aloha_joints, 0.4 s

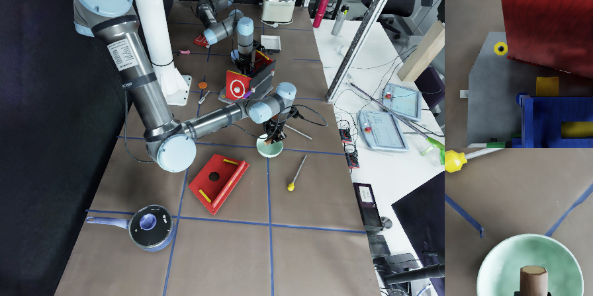R joints 57 -65 86 -83 126 1, 600 -416 100, -1 -1 -100, 66 -75 0, 26. L joints -30 -144 -87 -80 -105 -121, 464 16 130, 9 6 -99, 80 -60 3, 31. Camera 404 -1125 1024, -3 57 -82, 100 7 1
[-0.530, -2.514, -1.514, -1.398, -1.826, -2.117, 0.35, 0.999, -1.140, 1.497, -1.447, 2.193, 0.010, 0.30]

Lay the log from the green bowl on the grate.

[-0.534, -2.515, -1.528, -1.385, -1.828, -2.116, 0.34, 0.998, -1.140, 1.496, -1.447, 2.193, 0.010, 0.00]
